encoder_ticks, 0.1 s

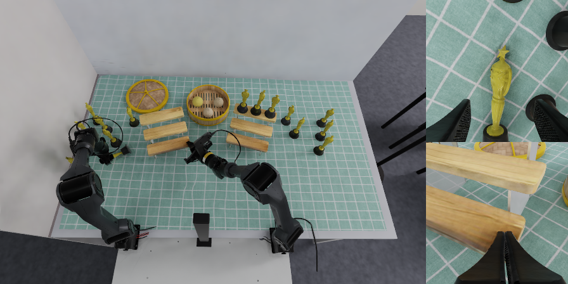R joints 44 121 -60 1 -36 0, 386 79 68, 69 63 -36, 68 -74 -1, 0. L joints 20 100 -66 3 52 -103, 323 443 71, 13 11 -99, 83 53 16, 59. Camera -89 -18 1022, 46 -1 -89, 2 -100 2
2545,3427,1367,2061,1640,2053,0,2278,3185,1298,2083,2638,875,59

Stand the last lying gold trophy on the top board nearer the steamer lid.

2545,3441,1379,2061,1629,2055,0,2294,3221,1325,2070,2581,903,59
